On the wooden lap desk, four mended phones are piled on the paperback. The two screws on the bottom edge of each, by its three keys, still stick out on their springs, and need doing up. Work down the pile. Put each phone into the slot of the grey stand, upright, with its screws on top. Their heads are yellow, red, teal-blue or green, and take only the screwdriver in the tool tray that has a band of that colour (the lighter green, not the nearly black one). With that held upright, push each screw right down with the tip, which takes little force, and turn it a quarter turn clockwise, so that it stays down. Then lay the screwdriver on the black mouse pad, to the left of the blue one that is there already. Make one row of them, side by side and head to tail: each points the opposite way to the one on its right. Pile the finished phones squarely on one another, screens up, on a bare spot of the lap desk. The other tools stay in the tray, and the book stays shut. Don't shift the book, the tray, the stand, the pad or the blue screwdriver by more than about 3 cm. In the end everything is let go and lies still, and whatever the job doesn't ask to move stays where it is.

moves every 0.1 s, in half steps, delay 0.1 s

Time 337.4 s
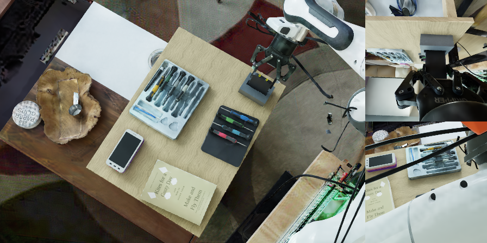C577 R564831361457561434584500446067e616729305

hold
hold
R499498502502500501521
R499498502500500500521
R500498500500500500521
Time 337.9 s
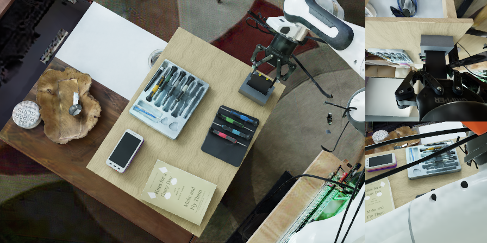C577 R564831361457562434584501446071e616730306

R498498496499500502513
R496500491
R496500491
R496500491
R498500492
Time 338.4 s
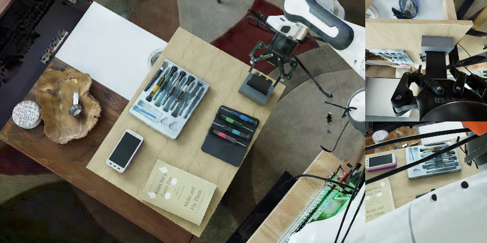C577 R564831362457562435584501446088e616730306

R500498493
R500496493
R500496496
R500496496
R509482508
R518468521
R528444537
R536424551
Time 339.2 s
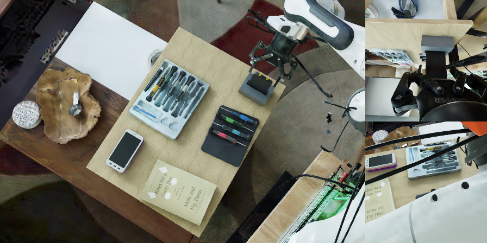C577 R564830363457562434584501446088e616730306

R533426549
R524440544
R511464528
R501484517
R496498510
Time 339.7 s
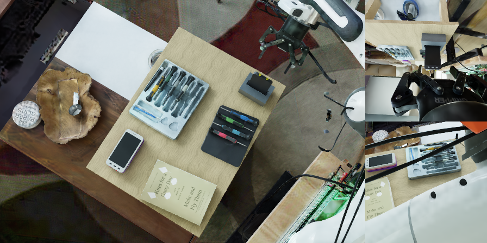C577 R570818369457563435584502446088e614730306

R497504505
R500502504
R501500506
R501498506
R501498506
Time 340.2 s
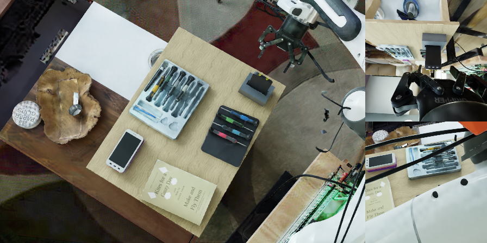C577 R569818370457562434585502447088e613732307

hold
hold
hold
hold
hold
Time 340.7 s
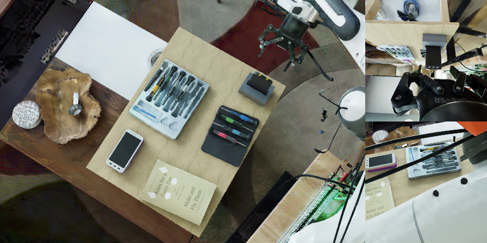C577 R569818371457562434584501446088e612733307

hold
R491480499505500496460
R481462500509500494460
R456454495520500487460
R432452492530502479460
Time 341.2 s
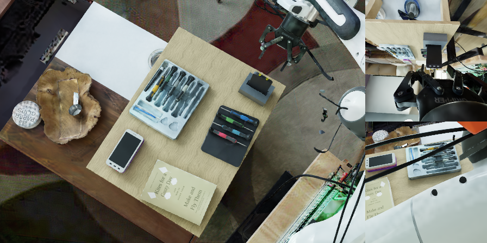C577 R568817371457563435584502446069e612731307

R438460482528500478460
R437470469531500474463
R437484462536500470473
R453496463531500474483
R451502457534500472494
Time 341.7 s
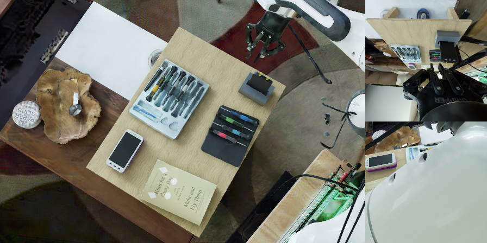C577 R552810373463577448584503445020e609713302

R448506462538500470500
R461508465534498472500
R452508464536498470500
R442510468539498468500
R452510472536498473500
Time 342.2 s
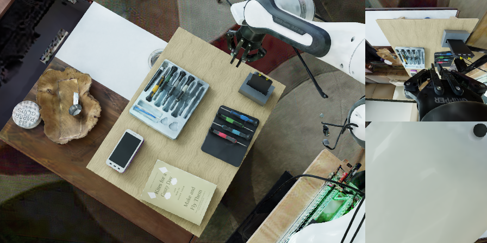C577 R540811370473589463583502445017e604700297

R446510470537498472500
R443512473541498469500
R457512478538498474500
R449514477539498473500
R443514478542498472500
